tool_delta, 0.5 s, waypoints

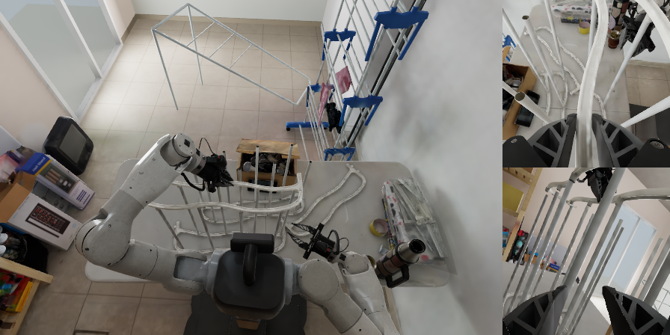R 178 1018 393, -88 -7 48, 46 -41 79, 36. L -67 851 509, 63 78 0, 3 -2 -100, 14. Camera 1379, 1 83 56, 100 -1 0

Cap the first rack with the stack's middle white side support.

R500500500 L497500499501500501486
